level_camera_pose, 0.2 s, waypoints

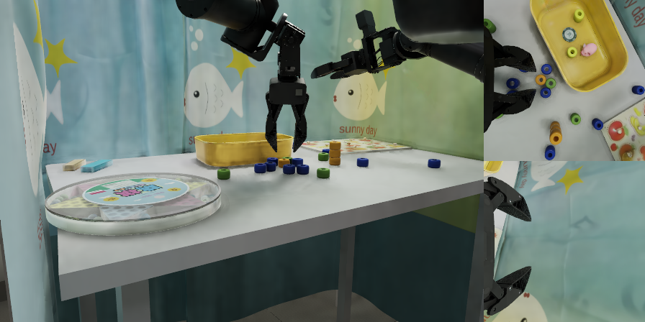R 247 -25 1254, -61 29 73, 77 1 64, 92. L 102 143 899, 1 97 25, 100 1 -8, 36. Camera 194, 0 19 98, 100 0 0
R562494564439529573577501564092 L526536475501597525600501492036

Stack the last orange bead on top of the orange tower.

L525540475501597525600501492037
